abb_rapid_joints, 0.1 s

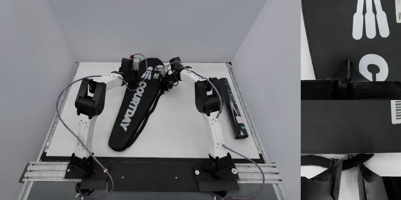R joints 15 140 112 -31 -32 -40, 511 -72 18, 25 64 -73, 93 -37 -1, 21. L joints -19 132 97 -6 5 -3, 558 98 47, 70 -32 -64, -36 -93 7, 0. Camera -163 -7 854, 57 1 -82, 1 -100 -1
T_ROB_R: MoveAbsJ [15.0,140.1,111.7,-31.4,-32.5,-39.6], vmax, fine, tool0;
T_ROB_R: g_MoveTo 20.8;
T_ROB_L: MoveAbsJ [-19.4,132.3,97.4,-5.6,4.7,-2.8], vmax, fine, tool0;
T_ROB_L: g_MoveTo 0.0;

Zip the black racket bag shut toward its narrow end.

T_ROB_R: MoveAbsJ [15.4,140.6,111.7,-29.8,-32.3,-39.2], vmax, fine, tool0;
T_ROB_R: g_MoveTo 21.2;
T_ROB_L: MoveAbsJ [-19.5,132.8,97.7,-7.0,4.7,-2.8], vmax, fine, tool0;
